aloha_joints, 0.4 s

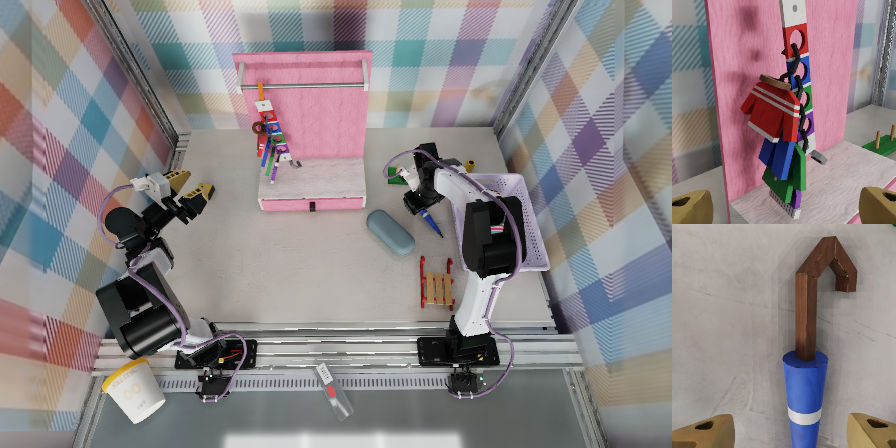R joints 10 110 80 -45 6 -21, 413 -254 65, 27 -6 -96, 47 -86 18, 43. L joints 32 80 33 65 71 -16, 345 333 278, 76 -64 9, -65 -76 1, 57. Camera -161 1 954, 50 0 -87, -1 -100 -1
[0.559, 1.396, 0.571, 1.127, 1.242, -0.282, 0.62, 0.175, 1.928, 1.400, -0.778, 0.097, -0.373, 0.47]

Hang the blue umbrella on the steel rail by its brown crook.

[0.559, 1.396, 0.571, 1.127, 1.242, -0.282, 0.61, 0.161, 1.917, 1.404, -0.797, 0.129, -0.388, 0.48]
